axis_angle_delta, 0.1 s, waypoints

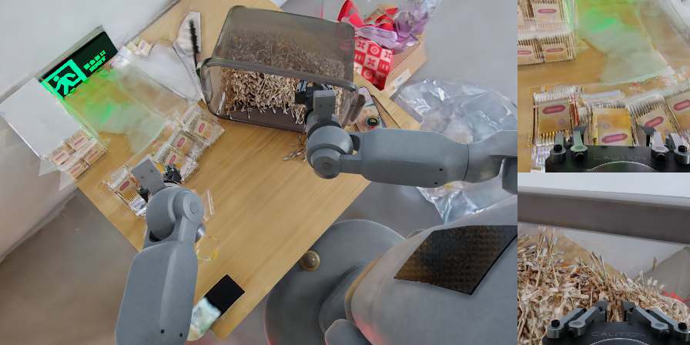R 480 -312 109, 64 -59 -49, -68 -74 0, 16. L 565 141 85, 57 -7 -82, -13 -99 0, 58. Camera 220 135 994, 18 -19 -97, -71 -70 0

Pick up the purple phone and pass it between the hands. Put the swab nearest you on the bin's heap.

right position: -1.9 3.8 1.6; rotation: 0.65 -0.28 0.70 0.4; gripper: 1.8
left position: -2.2 -2.2 2.6; rotation: -0.52 0.10 -0.85 0.6; gripper: 5.8
